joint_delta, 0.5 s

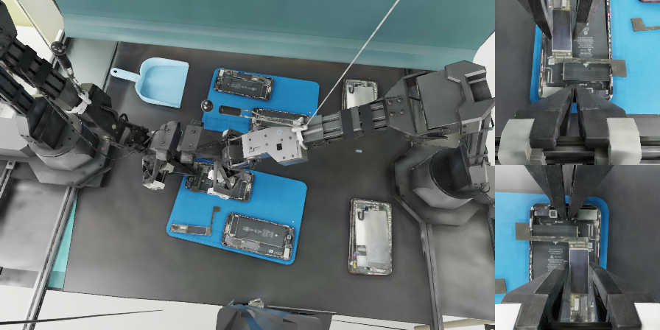R joints 6 32 -2 -12 36 19, -27 86 40, 9 42 -90, 99 -10 5, 18. L joints -4 0 69 5 -23 -3, -31 154 21, -8 -70 -71, -99 11 1, 0. Camera -320 -8 778, 39 2 -92, 10 -99 2

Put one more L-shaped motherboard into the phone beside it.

R494496495499499501486 L501503500503508500500
